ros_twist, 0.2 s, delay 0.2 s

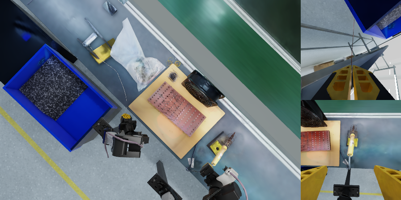R 278 -267 299, 46 3 -89, 3 -100 -1, 94. L 140 247 -43, 35 73 -59, -66 64 40, 1. Camera 254 151 1415, 4 4 -100, 71 -71 0

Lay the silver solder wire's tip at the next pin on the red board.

right_twist: {linear: {x: 0.000, y: 0.000, z: 0.000}, angular: {x: 0.00, y: 0.00, z: 0.00}}
right_gripper: {position: 0.094}
left_twist: {linear: {x: 0.023, y: -0.052, z: 0.114}, angular: {x: -0.48, y: 0.08, z: 0.27}}
left_gripper: {position: 0.000}
